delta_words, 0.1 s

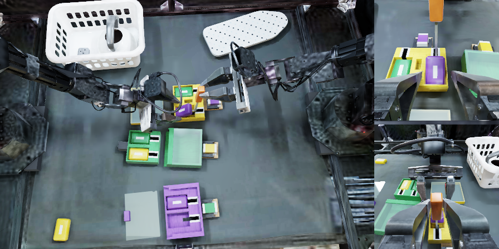R 41 674 338, -94 34 -6, -6 1 100, 16. L -28 785 332, 83 56 5, 7 -1 -100, 43. Camera 831, 0 94 34, 100 0 0

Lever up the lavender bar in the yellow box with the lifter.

R tipaway 0 close 16 L right 13 up 4 away 1 tipaway 1 tipright 7 open 1
